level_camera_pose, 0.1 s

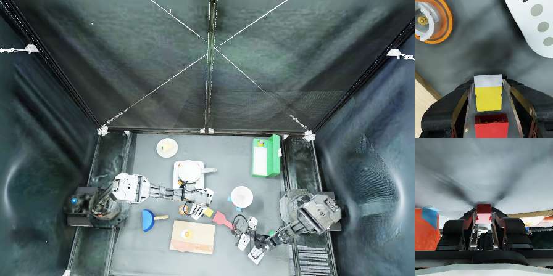R 152 1251 124, -63 67 38, -53 -1 -85, 22. L 9 1250 210, -2 100 0, 52 1 85, 35. Camera 1263, 2 90 43, 100 -3 0
R538813281437567538447499415022 L502813302498600500552501585035

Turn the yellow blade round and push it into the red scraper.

R538813281437567538447499415000 L505811301501600500553499585000
